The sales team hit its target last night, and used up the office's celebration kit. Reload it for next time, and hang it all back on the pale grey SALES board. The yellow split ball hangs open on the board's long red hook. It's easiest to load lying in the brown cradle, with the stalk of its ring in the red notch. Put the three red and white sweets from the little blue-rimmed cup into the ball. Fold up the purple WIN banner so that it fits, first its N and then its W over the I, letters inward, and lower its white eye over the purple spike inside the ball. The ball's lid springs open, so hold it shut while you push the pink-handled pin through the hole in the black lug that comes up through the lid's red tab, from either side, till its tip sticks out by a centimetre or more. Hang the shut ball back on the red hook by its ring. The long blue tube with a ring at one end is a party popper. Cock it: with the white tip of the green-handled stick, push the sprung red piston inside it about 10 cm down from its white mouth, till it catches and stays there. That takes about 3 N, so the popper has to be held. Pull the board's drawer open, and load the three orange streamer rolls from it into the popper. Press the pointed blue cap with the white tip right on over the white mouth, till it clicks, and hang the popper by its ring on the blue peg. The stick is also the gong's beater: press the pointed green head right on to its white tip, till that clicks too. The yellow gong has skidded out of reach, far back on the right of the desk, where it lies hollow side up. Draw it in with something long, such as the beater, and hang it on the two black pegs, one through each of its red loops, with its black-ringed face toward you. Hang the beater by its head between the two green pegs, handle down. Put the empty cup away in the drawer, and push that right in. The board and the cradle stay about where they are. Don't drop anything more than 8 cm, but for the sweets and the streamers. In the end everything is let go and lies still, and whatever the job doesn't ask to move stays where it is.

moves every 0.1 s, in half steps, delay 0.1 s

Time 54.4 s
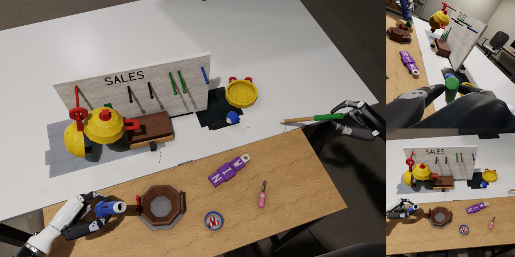C560 R587673357402512513506455589013e642660268 L449687300590537523487471595027e426694211

R496458499
R503444497e509494490
R507444496e507496487
R505468495
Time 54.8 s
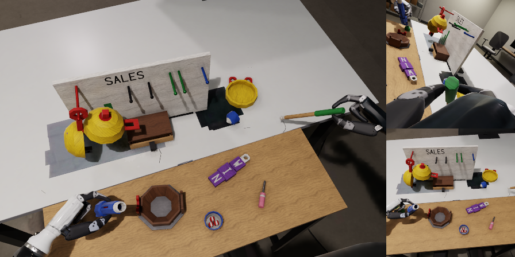C560 R586665357402512513506455589013e642660267 L449687300590537523487471595027e426694211

R501496496
R502504499
hold
hold
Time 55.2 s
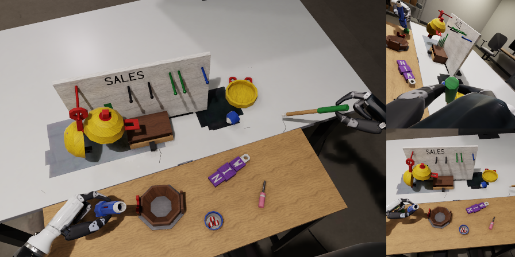C560 R586663356402512513506455589013e642660267 L449687300590537523487471595027e426694211

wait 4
R478500521495500495490
R456498540492500492490
R444484549496498493490
R439480552496498493490
R436482554494500492490
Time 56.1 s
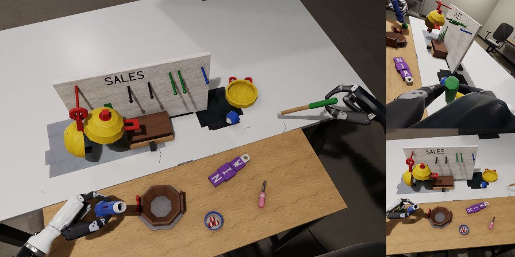C560 R580664363403519513504461592013e639659274 L449687300590537523487471595027e426694211

R437480552496500493490
R435478551496498493490
R434480553496498493490
R435478551496498493490e441492561
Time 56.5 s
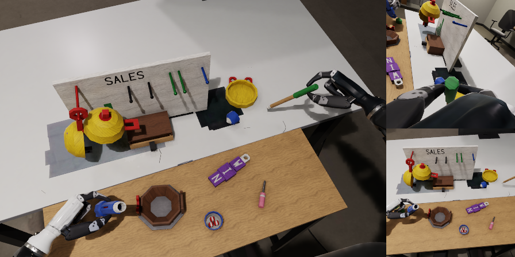C560 R572664372404526512503466594013e632657283 L449687300590537523487471595027e426694211

R433480553496498493490
R431480552495498495490
R434480547495498495490
R453482531
